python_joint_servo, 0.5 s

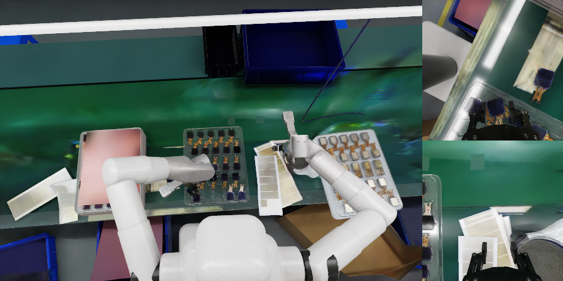R joints 60 60 -70 -99 130 46 -60, 472 -287 102, 34 1 -94, 1 -100 -1, 43. L joints -103 18 132 -97 55 -63 -19, 320 136 38, -14 20 -97, 87 50 -2, 41. Camera 48 57 1271, 38 -2 -93, -5 -100 0
right.servo_j([1.046, 1.039, -1.224, -1.734, 2.268, 0.799, -1.040])
right.gripper.move(0.043)
left.servo_j([-1.793, 0.307, 2.302, -1.696, 0.967, -1.106, -0.335])
left.gripper.move(0.041)

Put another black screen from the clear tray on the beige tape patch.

right.gripper.move(0.042)
left.servo_j([-1.825, 0.209, 2.334, -1.737, 1.615, -1.111, 0.221])
left.gripper.move(0.042)
